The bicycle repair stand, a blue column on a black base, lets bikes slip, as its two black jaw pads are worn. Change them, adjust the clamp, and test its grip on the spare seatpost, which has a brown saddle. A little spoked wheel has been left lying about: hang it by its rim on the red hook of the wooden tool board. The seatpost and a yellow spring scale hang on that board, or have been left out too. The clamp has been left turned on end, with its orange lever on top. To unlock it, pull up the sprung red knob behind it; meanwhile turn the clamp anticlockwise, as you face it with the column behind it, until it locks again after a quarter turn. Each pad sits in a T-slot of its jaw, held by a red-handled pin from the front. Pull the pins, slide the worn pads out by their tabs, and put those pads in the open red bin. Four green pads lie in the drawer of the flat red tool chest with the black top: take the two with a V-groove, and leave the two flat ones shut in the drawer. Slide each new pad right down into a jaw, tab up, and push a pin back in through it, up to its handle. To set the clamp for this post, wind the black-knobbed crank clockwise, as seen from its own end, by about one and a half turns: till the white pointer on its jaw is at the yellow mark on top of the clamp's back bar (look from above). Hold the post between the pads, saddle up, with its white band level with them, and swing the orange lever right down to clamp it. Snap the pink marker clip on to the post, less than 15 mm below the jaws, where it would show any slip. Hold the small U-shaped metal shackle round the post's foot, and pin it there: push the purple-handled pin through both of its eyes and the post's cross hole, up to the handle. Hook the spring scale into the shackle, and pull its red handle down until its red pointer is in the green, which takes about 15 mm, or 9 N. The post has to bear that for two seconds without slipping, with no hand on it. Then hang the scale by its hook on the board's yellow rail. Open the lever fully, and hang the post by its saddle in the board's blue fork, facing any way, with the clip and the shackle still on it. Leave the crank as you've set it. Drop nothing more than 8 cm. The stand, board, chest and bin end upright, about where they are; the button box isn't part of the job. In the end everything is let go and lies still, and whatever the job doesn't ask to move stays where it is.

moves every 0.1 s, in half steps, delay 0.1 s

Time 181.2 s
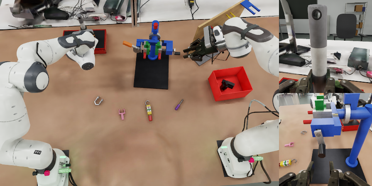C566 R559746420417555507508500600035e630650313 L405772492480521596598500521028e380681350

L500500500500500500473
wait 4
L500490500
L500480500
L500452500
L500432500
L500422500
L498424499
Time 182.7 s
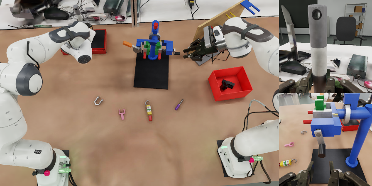C566 R559746420417555507508500600035e630650313 L404755492480522595598500521028e378673343

L502492504
L503492502
hold
hold
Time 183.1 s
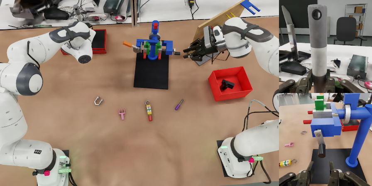C566 R559746420417555507508500600035e630650313 L404755492479521596598500521028e378673344

hold
hold
hold
R498490496502504504516 L502500489497496498490
R494478494505508508516 L504500477491492495490
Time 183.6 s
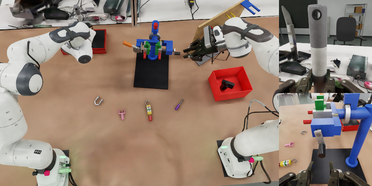C566 R559746420417555507508500600036e630650312 L405755492479522595598500521028e379673343

R488456486511514513513 L510498452482484491490
R482442480515518518500 L514496438474480489490
R475444471513520517500 L514498429469478489490
R473452467510518515500 L513498431472478488490
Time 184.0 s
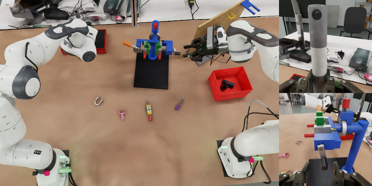C566 R556736417413545519519494598051e632649302 L407755482471536588594496533028e379668338

R467460466504514512500 L512502430472476488490
R466462463503512511500 L514500429471476490490
R464468460502512508500 L514498429469478489490
R463466457502512508500 L514498429471478487490
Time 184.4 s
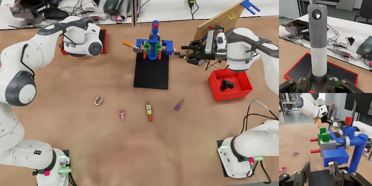C566 R549727410411536529529493596051e635649290 L410754467461556573587496549028e380663331

R463468457500512507500 L513500431471478487490
R464468460500512507500 L516500430471478487490
R462472458501512505500 L518498431472478485490
R463472457500512504500 L517496433472480485490
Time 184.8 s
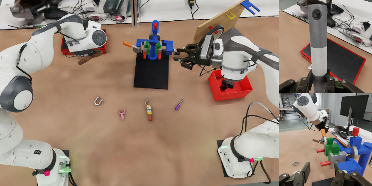C566 R541720401412531536536494593051e638651280 L413754452457573553577499564028e381660326

R465472458499510506500 L521494438472482485490
R463472457499510506500 L526496441471482483490
R463476457497510505500 L533494445472484481490
R461474456498512503500 L535492446471486478490
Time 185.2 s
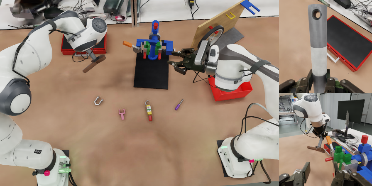C566 R532714392414528542543497590051e640653273 L417754439461587531567505574028e381658324

R463472457497512505500 L539490451472488476490
R463474457497512505500 L542488453472488476490
R479486476499506502500 L546488458474490473490
R495496492 L552488459474492470490
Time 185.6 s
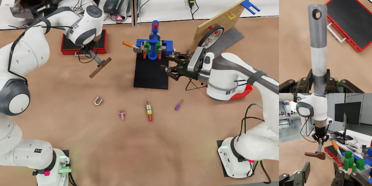C566 R524708383416526548549500587051e641655268 L425751428474596510561509579028e380658324

R506504506 L547488468477494472490
L542488474480494479490
L537492478484496481490
L522496487490498489490
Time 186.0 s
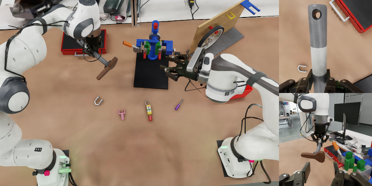C566 R524708383416526548550500587051e640655267 L434749421491599494559510580028e379659325

L515496490492498490490
L521494489492498490490
L521494489491498488490
L514496492493498491490
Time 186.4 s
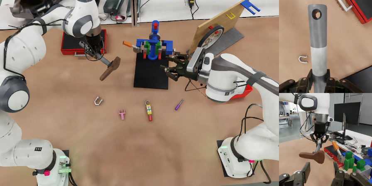C566 R524708383416526548550500587051e640655267 L438748419498599488558511581028e379660326

L514496492493498491490
L517496491493500491490
L516496493493500491490
L511496493494498494490
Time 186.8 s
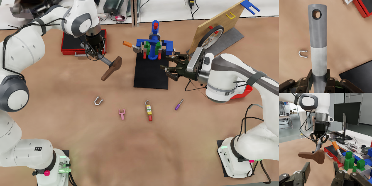C566 R524708383416526548550500587051e640655267 L440748417503599484557511581028e378660327

L509498496
L505498499
L503498502
hold
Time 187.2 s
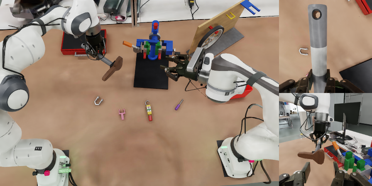C566 R524708383416526548550500587051e640655267 L441747416505598482557512581028e378660327

hold
hold
L524494484489498487490
L546486467479494473490
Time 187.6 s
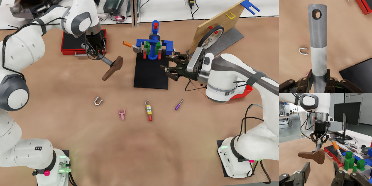C566 R524708383416526548550500587051e640655267 L442747416507598481557512581028e378660328

L553484462475492468490
L548486466475492471490
L554484465478492471490
L555484467479490469490
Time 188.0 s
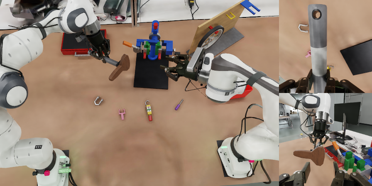C566 R524708383416526548550500587051e640655267 L453744408529589465555515582028e375661330

L551484470484488469490
L552486471485488470490
L553484474488486469490
L554482476489486468490
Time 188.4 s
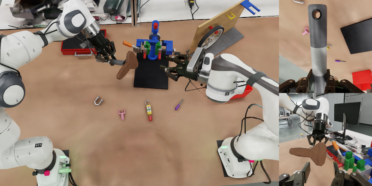C566 R524708383416526548550500587051e640655267 L465740402551575458551514585028e373661330

L552484480492484467490
L554486481495482466490
L556484485496478467490
L554484484498478468490
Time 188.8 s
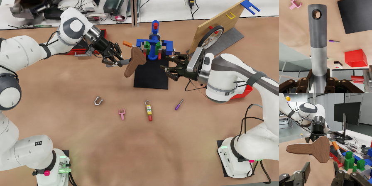C566 R524708383416526548550500587051e640655267 L477736398572557461543508590028e372659326

L555482486498478468490
L554484488498478468490
L553486490499478467490
L554484488499478467490
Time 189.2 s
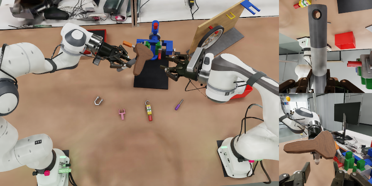C566 R524708383416526548550500587051e640655267 L488732395589537473529501596028e372657322

L554484488498478468490e515494486
L553482490498478468490e517496491
L553482490499478467490
L551486489498478468490
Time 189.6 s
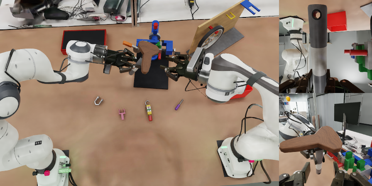C566 R524708383416526548550500587051e640655267 L500728393598514486514498599028e374656321

L547490491499480471490
L541490494498482476490
L532492498498486480490
L517496499499492490490
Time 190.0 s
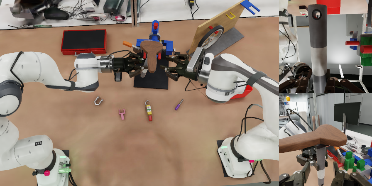C566 R524708383416526548550500587051e640655267 L510725391600494500500498600028e375658324

L513498498500494493490
L514496499501492491490
L517498494499492490490
L515500495498494492490
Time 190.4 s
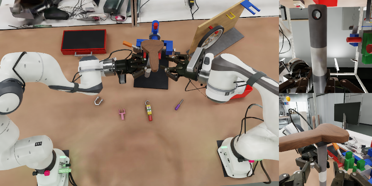C566 R524708383416526548550500587051e640655267 L513723390599487505495499600028e376659326

L511498497500494493490
L513498498501494491490
L514500497501496491490
L508500498500496496490
